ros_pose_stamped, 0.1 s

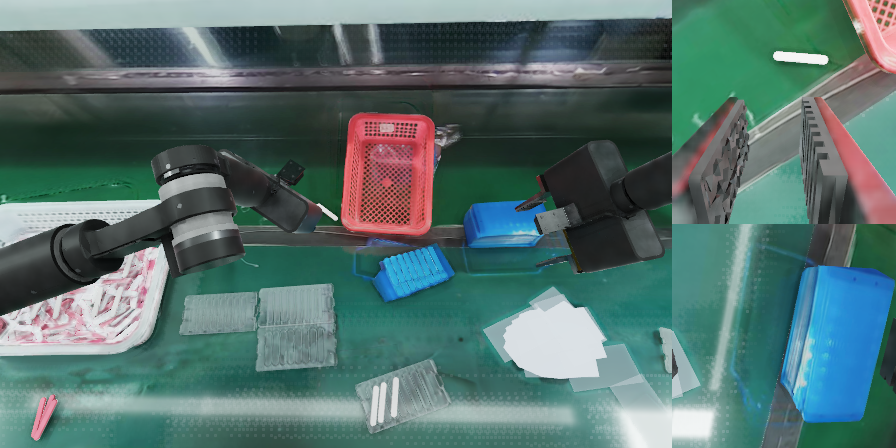R 524 -358 126, 21 27 -94, 93 22 28, 80. L 586 11 121, 48 -18 -86, -55 -83 -13, 20. Camera 229 -85 619, 53 4 -84, 2 -100 -4
right_pose: {position: {x: 0.5238, y: -0.3581, z: 0.1257}, orientation: {x: 0.598, y: 0.782, z: 0.176, w: 0.001}}
right_gripper: {position: 0.0800}
left_pose: {position: {x: 0.5855, y: 0.0109, z: 0.1206}, orientation: {x: 0.918, y: -0.294, z: 0.266, w: 0.015}}
left_gripper: {position: 0.0199}

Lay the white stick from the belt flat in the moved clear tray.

right_pose: {position: {x: 0.5161, y: -0.3529, z: 0.1183}, orientation: {x: 0.598, y: 0.783, z: 0.172, w: -0.010}}
left_pose: {position: {x: 0.5903, y: 0.0138, z: 0.1241}, orientation: {x: 0.917, y: -0.295, z: 0.267, w: 0.012}}
left_gripper: {position: 0.0195}
